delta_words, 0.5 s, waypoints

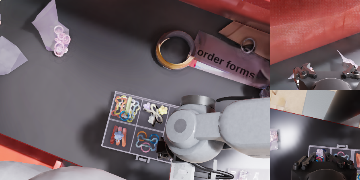R 91 1010 53, -1 100 -8, -99 0 13, 21. L -369 848 340, 55 59 59, 71 5 -70, 89. Camera 1052, 0 98 20, 100 0 0

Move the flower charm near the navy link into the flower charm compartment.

R left 31 up 5 away 43 ccw 8 tipleft 2 close 10
